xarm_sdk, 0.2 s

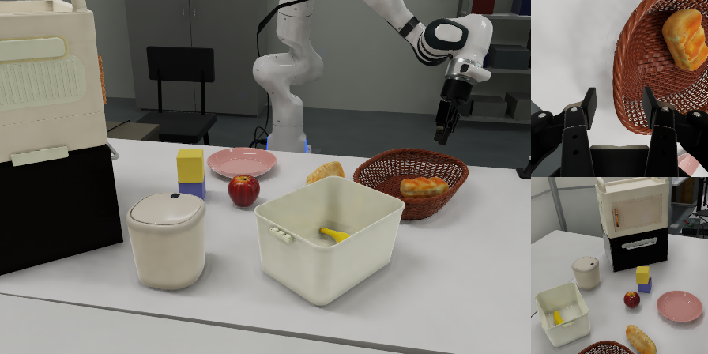R 286 498 106, 43 -19 -88, 81 -34 47, 49. Camera 1601 358 542, -88 -24 -41, -27 96 0
arm.set_servo_cartesian([286.0, 498.4, 105.9, 151.9, 0.4, 67.1])
arm.set_gripper_position(477)

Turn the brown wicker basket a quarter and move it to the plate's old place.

arm.set_servo_cartesian([286.2, 496.5, 104.7, 151.7, 0.2, 66.8])
arm.set_gripper_position(473)
